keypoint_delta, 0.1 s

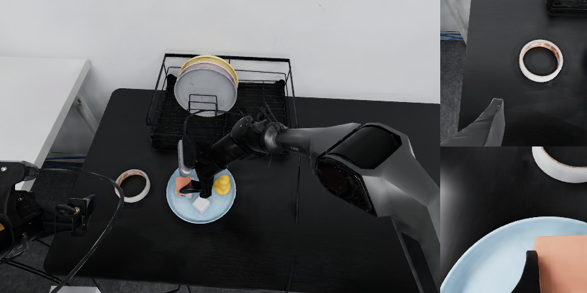R -90 606 304, -70 71 -9, -12 1 99, 53. L -263 412 168, 4 77 64, 100 0 -7, 98. Camera 671, 0 83 56, 100 0 0

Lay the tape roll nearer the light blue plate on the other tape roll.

R501467492500502500505504509 L500500500505500500496500500
